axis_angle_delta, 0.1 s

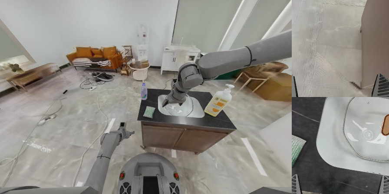R 484 -162 176, 38 -6 -92, 4 -100 8, 119. L 447 212 -183, 51 -3 -86, -1 -100 3, 119. Base. Camera 53 26 640, 75 0 -66, 0 -100 0

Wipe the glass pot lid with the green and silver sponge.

right rotation: -0.38 -0.73 0.56 0.1
left position: 0.0 0.0 0.0
base: 0.9 -0.2 0.2
